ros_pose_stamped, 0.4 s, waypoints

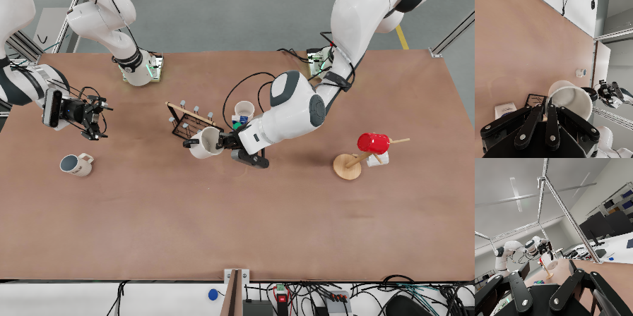R 484 -407 349, 41 89 20, 84 -29 -46, 88. L 543 -40 290, -6 -69 -72, -4 -72 70, 8. Camera 823 31 938, -34 -2 -94, 0 100 -2
right_pose: {position: {x: 0.4844, y: -0.4071, z: 0.3486}, orientation: {x: -0.599, y: -0.201, z: -0.534, w: 0.562}}
right_gripper: {position: 0.0881}
left_pose: {position: {x: 0.5428, y: -0.0401, z: 0.2897}, orientation: {x: 0.926, y: -0.029, z: -0.022, w: 0.375}}
left_gripper: {position: 0.0083}

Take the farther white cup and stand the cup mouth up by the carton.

right_pose: {position: {x: 0.4957, y: -0.5119, z: 0.3108}, orientation: {x: -0.794, y: -0.119, z: -0.406, w: 0.436}}
right_gripper: {position: 0.0886}
left_pose: {position: {x: 0.5686, y: 0.1014, z: 0.2063}, orientation: {x: 0.985, y: 0.023, z: -0.014, w: 0.171}}
left_gripper: {position: 0.0000}
